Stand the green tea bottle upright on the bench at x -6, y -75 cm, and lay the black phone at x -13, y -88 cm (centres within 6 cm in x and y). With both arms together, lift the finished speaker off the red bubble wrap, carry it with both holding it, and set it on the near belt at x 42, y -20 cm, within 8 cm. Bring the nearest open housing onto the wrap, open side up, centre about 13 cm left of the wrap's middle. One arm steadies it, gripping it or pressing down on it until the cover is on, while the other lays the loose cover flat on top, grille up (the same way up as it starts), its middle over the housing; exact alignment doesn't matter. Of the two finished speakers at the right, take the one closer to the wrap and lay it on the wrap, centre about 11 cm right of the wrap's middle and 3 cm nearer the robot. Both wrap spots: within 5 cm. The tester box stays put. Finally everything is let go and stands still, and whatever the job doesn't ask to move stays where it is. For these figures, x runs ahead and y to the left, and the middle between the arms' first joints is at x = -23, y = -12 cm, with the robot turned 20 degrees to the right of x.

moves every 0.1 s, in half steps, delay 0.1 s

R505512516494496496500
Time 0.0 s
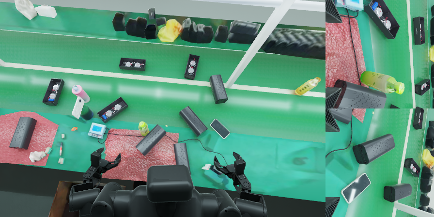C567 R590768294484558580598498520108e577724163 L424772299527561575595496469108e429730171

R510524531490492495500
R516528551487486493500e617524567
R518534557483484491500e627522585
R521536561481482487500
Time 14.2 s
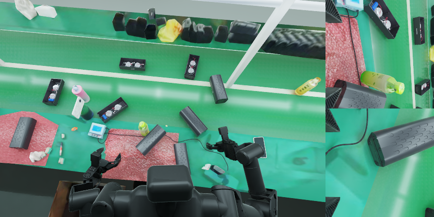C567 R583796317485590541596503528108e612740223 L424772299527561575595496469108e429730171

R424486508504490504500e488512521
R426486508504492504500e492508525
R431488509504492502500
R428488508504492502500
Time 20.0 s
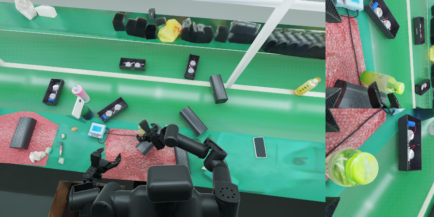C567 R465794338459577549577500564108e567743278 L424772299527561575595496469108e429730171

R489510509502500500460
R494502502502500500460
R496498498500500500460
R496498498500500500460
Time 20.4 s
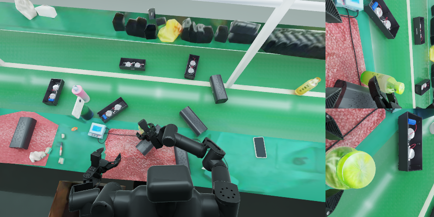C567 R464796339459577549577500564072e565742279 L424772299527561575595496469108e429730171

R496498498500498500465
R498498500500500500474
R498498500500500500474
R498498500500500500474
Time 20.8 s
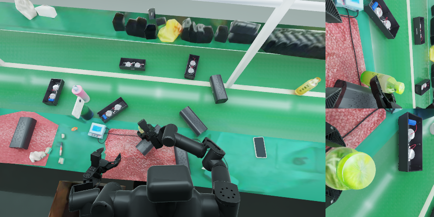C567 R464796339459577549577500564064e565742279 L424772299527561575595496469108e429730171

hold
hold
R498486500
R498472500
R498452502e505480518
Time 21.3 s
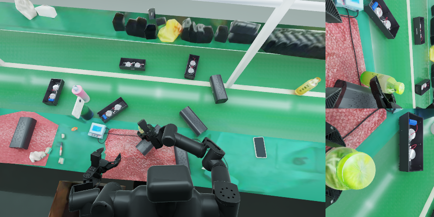C567 R464795338460578548577500564064e565741280 L424772299527561575595496469108e429730171

R496440506e506476522
R499448510
R503462508
R500476504
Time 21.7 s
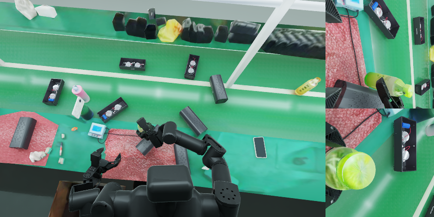C567 R464786338460577549577500564064e565739282 L424772299527561575595496469108e429730171

R498486504
R498492502
R498494502
R498494502
R498494502
R498494502
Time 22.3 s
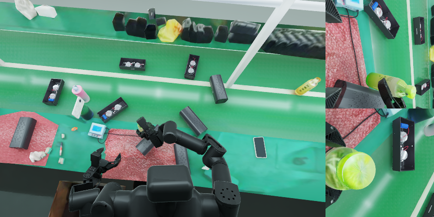C567 R464785338459577549577500564064e565739282 L424772299527561575595496469108e429730171

R498496502
hold
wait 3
R500478502
R500458502
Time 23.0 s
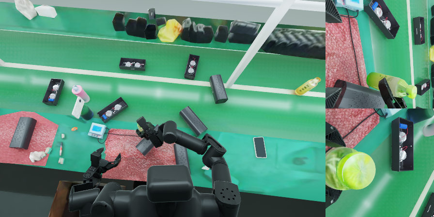C567 R464784338460577549577500564064e565738283 L424772299527561575595496469108e429730171

R504436502
R510430499502502500490
R526434500502506502490
R540442497500506502490e537474515
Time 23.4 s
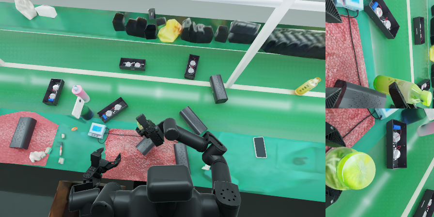C567 R466770338460576550578500563064e566735285 L424772299527561575595496469108e429730171

R560464497500510500490e555476508
R572476500502512498490
R576494492500512498490
R576500492500512498490
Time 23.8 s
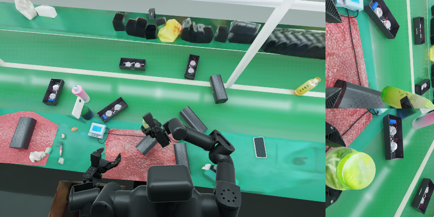C567 R478764337463576553582500557064e576733285 L424772299527561575595496469108e429730171

R578506492498512498490
R576506492498512500490e566494475
R578508492500514500490e570490473
R579508490500514498490
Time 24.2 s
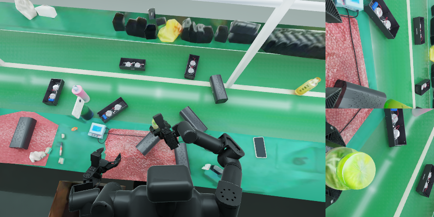C567 R493763336468576557587500549064e587733280 L424772299527561575595496469108e429730171

R577510488498512498490
R578508492498512500490
R578506492500514500490
R577506490500514498490
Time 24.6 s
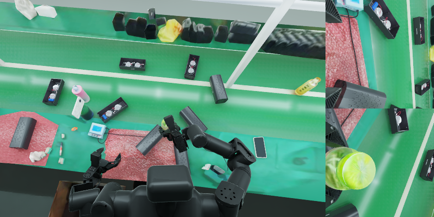C567 R506764335472576559591500542064e598731274 L424772299527561575595496469108e429730171

R577506490498514498490e561474463
R580506492498514498490e563468461
R582506492500512498490
R579508490500512498490
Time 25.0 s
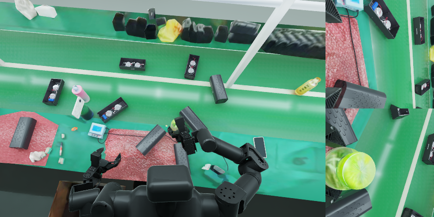C567 R520764333478576561594500534064e609727266 L424772299527561575595496469108e429730171

R579508490500514498490
R577506490498514498490
R579506490498514498490
R582506492500514498490
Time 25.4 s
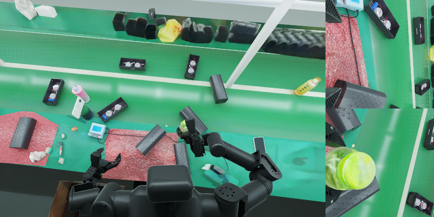C567 R535764331484576562597500525064e618721257 L424772299527561575595496469108e429730171

R582506492500514498490
R581506490498514498490
R581506490498514498490
R581506490498514498490
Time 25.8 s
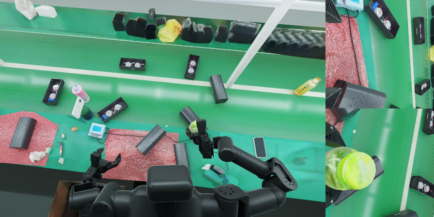C567 R551765330490576564599501515064e627710245 L424772299527561575595496469108e429730171

R581506490500514498490
R581506490500514496490
R583508488498514496490
R581506490498512498490
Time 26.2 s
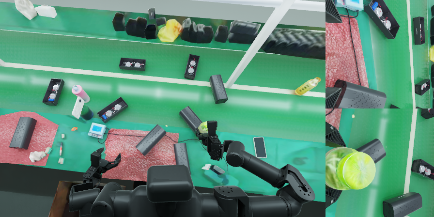C567 R565765329495576565600501506064e632696237 L424772299527561575595496469108e429730171

R583506490498514496490
R583508486498514496490
R581508486498514498490
R585508485498514496490
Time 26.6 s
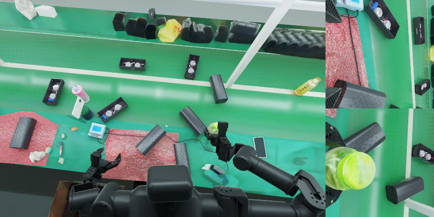C567 R580765327501576565600502497064e633681231 L424772299527561575595496469108e429730171

R585508487498514496490e489426483
R585508487498516496490e487430487
R587506487498514496490
R585506487498514498490
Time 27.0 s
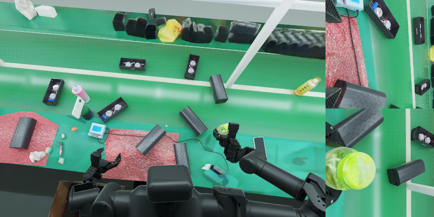C567 R594765325506576564599501488064e631669227 L424772299527561575595496469108e429730171

R589504489498516496490
R588502491500516498490
R586500491500514498490
R587500489500516496490
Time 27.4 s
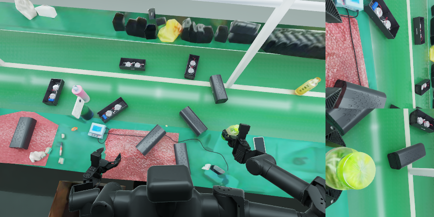C567 R607766324512577563598502480064e629662224 L424772299527561575595496469108e429730171

R588500491500516496490
R588500491500514498490
R588504491500514498490
R589508489500516498490
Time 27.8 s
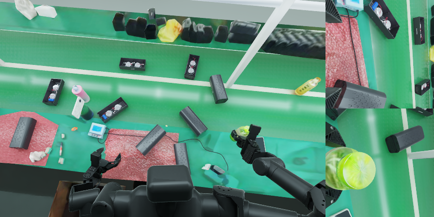C567 R624767322518576562596501471064e628659223 L424772299527561575595496469108e429730171

R579524490498514498490
R575536490498512496490
R554556492500510498490
R539568491500508498490
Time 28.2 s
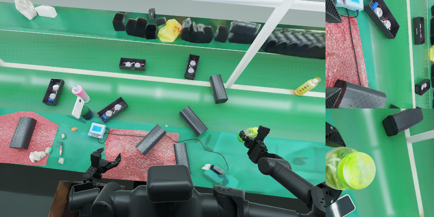C567 R636773322524576561593501463064e629663224 L424772299527561575595496469108e429730171

R523574490
R515568491
R510548493
R512538493
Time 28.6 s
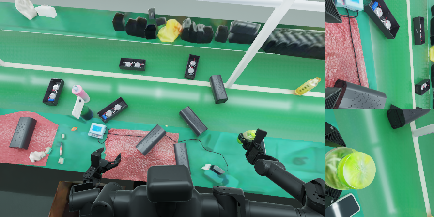C567 R637785321524576560592501462064e632672226 L424772299527561575595496469108e429730171

R514534497
R512536493
R510530493
R512522495
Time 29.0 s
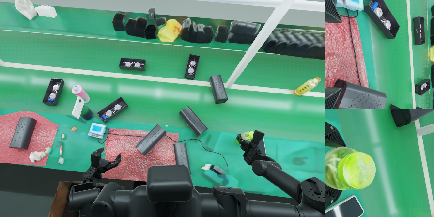C567 R638791321524576560592501462064e633677228 L424772299527561575595496469108e429730171

R512516495
R512514495
R510514495
R510514495
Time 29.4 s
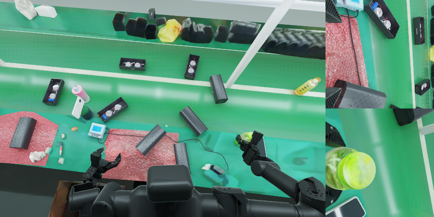C567 R638794321524576560592501462064e633680228 L424772299527561575595496469108e429730171

R512514495
R512512495
R512508495498502498533
R510502495498500500533
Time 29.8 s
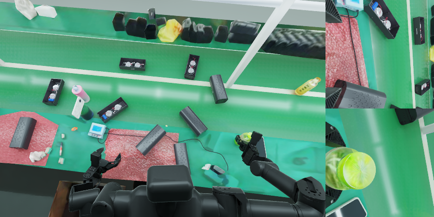C567 R638796321524576560592501462066e633682228 L424772299527561575595496469108e429730171

R510502495498500500529
R511504491498502498513
R511504491
R505504492
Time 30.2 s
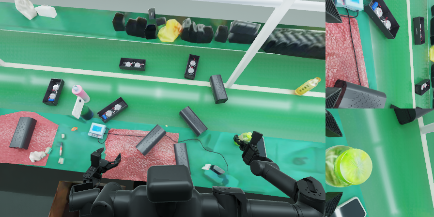C567 R638796322524576560592501462096e633682228 L424772299527561575595496469108e429730171

R506504494
R504502496
hold
hold
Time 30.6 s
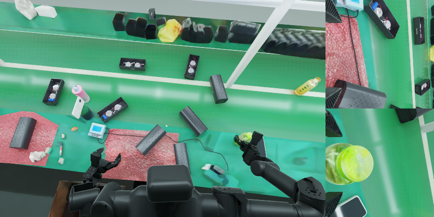C567 R639796321525576560592500461096e633681228 L424772299527561575595496469108e429730171

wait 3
R495482492
R493462487
R493444483 Le473478494
R490434481 Le465470491
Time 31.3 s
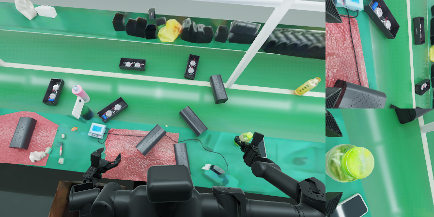C567 R638792318525577559592500461096e632676227 L424771299527561575595496470108e428730171

R490430479 L498504496
R490430479
R482432479500496500500 Le467468494
R477432482500492500500 Le457458491
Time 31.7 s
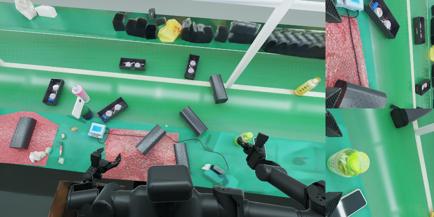C567 R635777313524577559592500462096e628661223 L424771299527560575595496470108e424726170

R463442487500484498500 L498504496
R451452490500476498500
R436472499498468500500e478460502 Le466466497
R432484505498464498500e485472509 Le460458497
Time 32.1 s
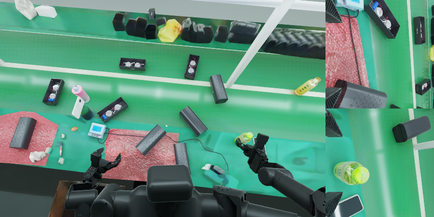C567 R626768311515577562597500477096e623651220 L424771299526560575595496470108e420722169

R429502510498462498500 L500502496
R429510511498462498500
R429514515498462500500 Le472470500
R427514516498462500500 Le466464501
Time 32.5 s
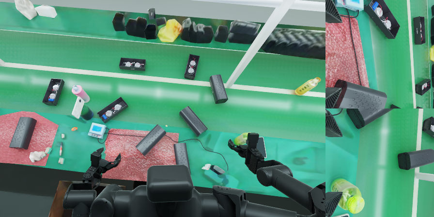C567 R611769313498579562600498505096e623649223 L424771299527561575595496470108e416718169

R431512517498464500511
R429512517496462500511
R429512517498462498510
R429512517498462498505 Le472472502
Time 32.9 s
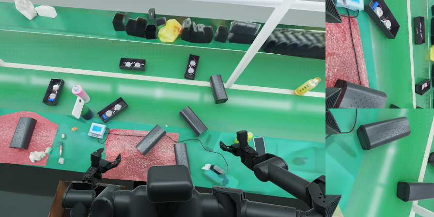C567 R598772315483580557595498531106e625653227 L424772299527561575595496469108e413715169

R427514516498462500500 Le470468504
R429512519500462500500 L500504498
R427512518498462500500
R427510518498462500500
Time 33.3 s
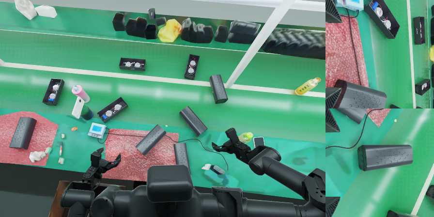C567 R583775317469582548583498556107e627660232 L424772299527561575595496469108e410712169

R427510520500462500500
R429510519500462500500 Le480476504
R427510518500464500500 Le480476504
R427510520500464500500
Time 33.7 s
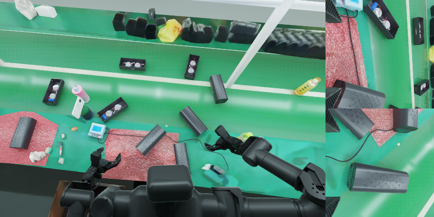C567 R571777320459583538567498574107e630668237 L424772299527561575595496469108e409710170

R425510518500464500500e502556548
R429510517500464500500e478488584
R427518510498460498500
R428524508496460496500
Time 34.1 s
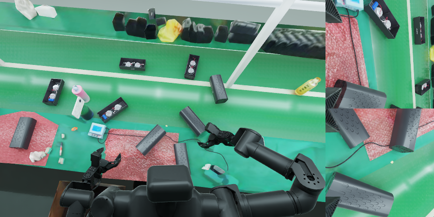C567 R555779323450583525542498591107e627674251 L424772299527561575595496469108e408709170

R433522509498462496500 Le486482503
R433518511500460496500 Le486482503
R431518511500460496500 L516510499494506502500
R431516513500462496500 L530516504490510507500
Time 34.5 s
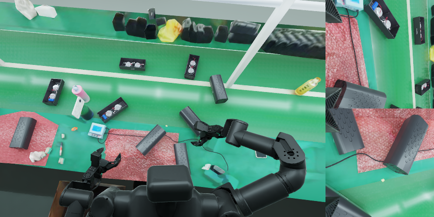C567 R541783325447585510516498599107e617670269 L424773299527563573595496469108e404708172

R431516513500462496500 L551518510489514509500
R431514515502462498500 L561522511487516509500
R429514515502462498500e442522559 L567524513487520509500
R431516513502462498500 L565524513487520511500e425528600
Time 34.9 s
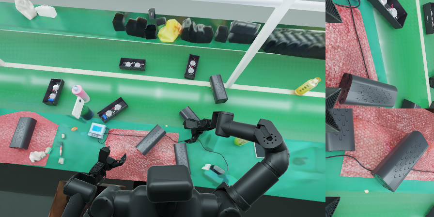C567 R528786328449586495488498599107e604671283 L434778300529572564591499459108e394713184

R427514516502462498500 L565522513485520511500e429528614
R429514515502462496500 L563524511485520509500
R429512515502462498500 L559524515487518511500
R429514515500462498500 L559526514485518511500
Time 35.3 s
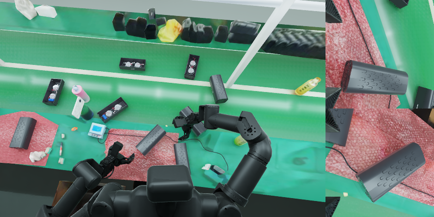C567 R514788330454587482462498592107e591676293 L446784302530581551586501449108e382718207

R431516515500462498500 L559524515485520511500
R433514515502466498500 L549524514487518511500
R455508512502478498500 L531516512492510507500
R465506509502482500500 L527512510494508506500
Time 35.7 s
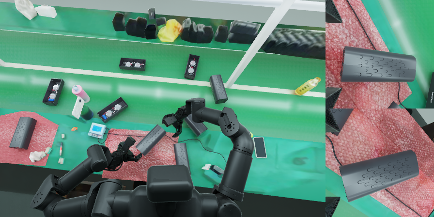C567 R503791332460588473443500582107e578683299 L456788303530586541580501440108e377720230

R469506510502482500500e471536508 L526516504492508507500e518530555
R467506509500484500500e472540506 L527512508494508504500
R468504506500488500500 L519510507494506502500
R476502506502490500500 L514508503494504502500
